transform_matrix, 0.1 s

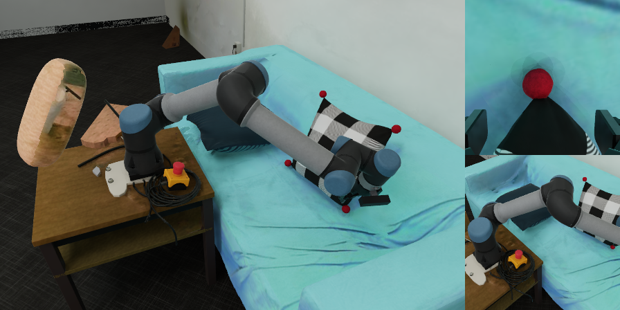R 668 -451 93, 12 40 -91, -96 29 0, 72. Camera -90 -1119 932, 32 75 -58, 92 -39 0
matrix: -0.266 -0.956 0.124 0.668 -0.867 0.293 0.402 -0.451 -0.421 -0.001 -0.907 0.093; gripper: 0.072

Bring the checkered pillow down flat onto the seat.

matrix: -0.266 -0.956 0.124 0.674 -0.867 0.293 0.403 -0.440 -0.422 0.000 -0.907 0.058; gripper: 0.062
